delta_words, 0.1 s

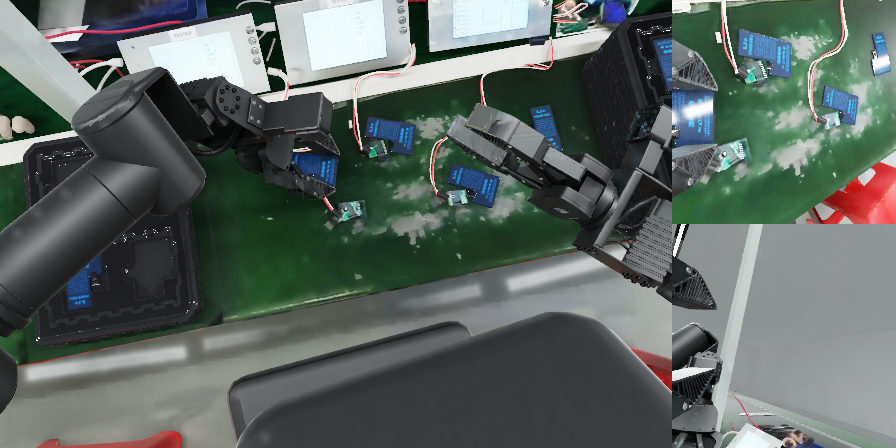R 135 576 225, -86 -21 47, -13 97 20, 54. L -12 799 240, 58 82 -7, -11 0 -99, 51. Camera 850, 0 98 20, 100 0 0

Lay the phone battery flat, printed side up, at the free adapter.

R right 0 close 1 L right 8 down 3 near 1 tipleft 1 close 15
